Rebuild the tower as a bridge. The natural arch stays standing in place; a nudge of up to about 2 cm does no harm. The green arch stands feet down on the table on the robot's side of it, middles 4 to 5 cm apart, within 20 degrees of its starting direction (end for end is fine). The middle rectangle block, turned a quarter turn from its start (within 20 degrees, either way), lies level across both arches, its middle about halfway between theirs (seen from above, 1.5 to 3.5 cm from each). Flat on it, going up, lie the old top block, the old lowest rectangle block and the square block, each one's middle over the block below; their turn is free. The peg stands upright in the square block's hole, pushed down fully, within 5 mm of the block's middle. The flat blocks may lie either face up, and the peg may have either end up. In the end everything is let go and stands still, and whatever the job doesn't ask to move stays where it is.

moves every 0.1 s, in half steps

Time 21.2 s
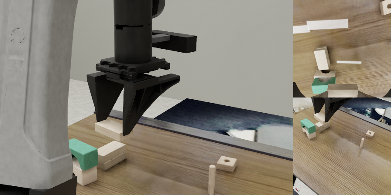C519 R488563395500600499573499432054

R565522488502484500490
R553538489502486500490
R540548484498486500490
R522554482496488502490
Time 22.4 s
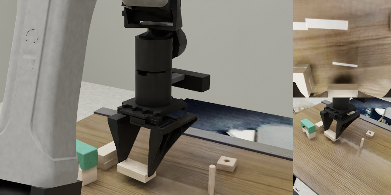C519 R495580394500600500580500439054

R509518491
R509514491
R509506491
R509502493
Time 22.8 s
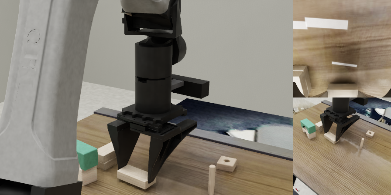C519 R495582394500600500580500440054

R509500493
R509500493
R509498493
R509498495
R504498498
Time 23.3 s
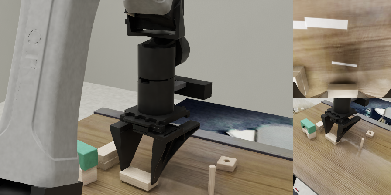C519 R496582393500600499580500440054

hold
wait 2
R498502500
R498506498498500500490
R498504498498500500522
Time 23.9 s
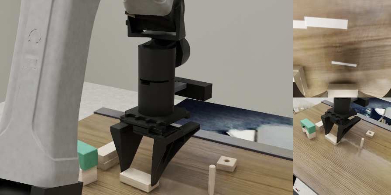C519 R496583393500600499580500440057

R500502500498500500522
R498502500498500500516
hold
hold
